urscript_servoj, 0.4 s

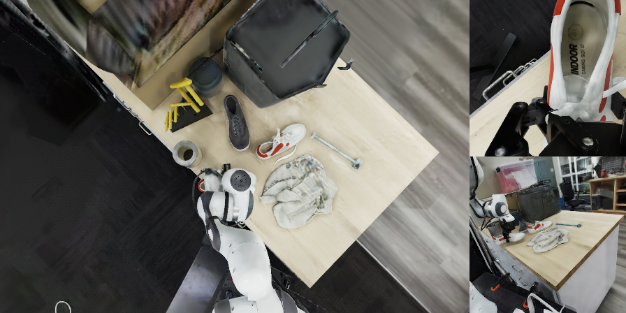R joints 18 29 12 -122 7 151 81, 476 319 42, -9 15 -98, 85 52 1, 74. Camera 485 278 1493, 7 3 -100, 44 -90 0
servoj([0.3197, 0.5070, 0.2181, -2.1327, 0.1157, 2.6372, 1.4092])
rq_move(39)

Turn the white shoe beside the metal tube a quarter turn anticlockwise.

servoj([0.2679, 0.5171, 0.2469, -2.1042, 0.0573, 2.5511, 1.0927])
rq_move(151)
